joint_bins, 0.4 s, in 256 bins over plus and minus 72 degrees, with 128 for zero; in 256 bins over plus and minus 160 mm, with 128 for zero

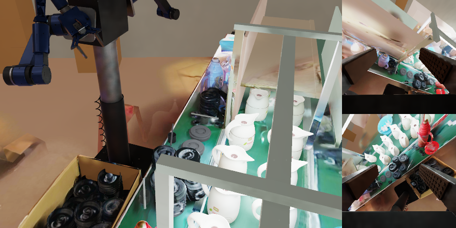R joints 99 -39 -146 -53 -143 -79, 246 -500 807, 56 1 -83, -52 -78 -36, 75. L joints -94 -63 -142 100 -129 142, 325 525 812, 79 -1 -62, 31 -86 41, 75. Torso joints 387. Base. Camera 928 -1451 1283, -29 77 -56, 94 35 0

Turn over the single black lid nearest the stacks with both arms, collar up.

128 128 128 128 128 128 255 128 128 128 128 128 128 255 128 144 126 128
